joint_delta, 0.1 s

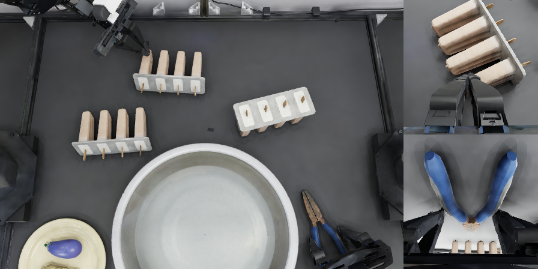R joints 55 15 43 -33 58 -32, -129 -251 14, 53 20 -82, -35 94 1, 62. L joints 63 28 18 -63 65 130, 293 139 56, -34 -73 -59, -90 43 0, 0. Camera -149 3 795, 30 1 -95, 0 -100 -1

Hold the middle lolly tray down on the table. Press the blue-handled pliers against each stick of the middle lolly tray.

R500503493504502501501 L502507502500499501500
